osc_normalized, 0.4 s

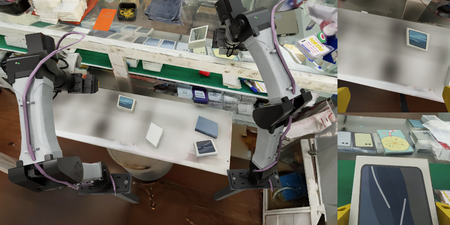R 433 -199 357, 64 -22 -74, -23 -97 9, 70. L 277 351 320, 46 -1 -89, -3 -100 0, 94. Camera -141 41 849, 50 0 -87, -3 -100 -1

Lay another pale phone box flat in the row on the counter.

[0.067, -0.028, 0.005, 0.008, -0.016, -0.020, -0.14, 0.000, 0.000, 0.000, 0.000, 0.000, 0.000, -1.00]
